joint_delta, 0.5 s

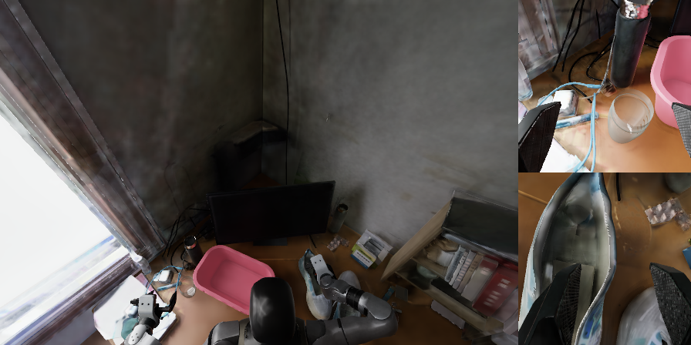R joints 30 -114 -17 -42 103 17 -38, 262 -225 139, 69 -9 -72, 25 -90 35, 47. L joints 28 42 84 -19 -31 55 -70, 146 390 214, 91 -6 -41, -5 -100 4, 82. Camera -114 37 1110, 70 0 -71, 0 -100 0

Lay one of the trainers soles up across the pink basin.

R506484500489520482481499 L501507507505505498502500
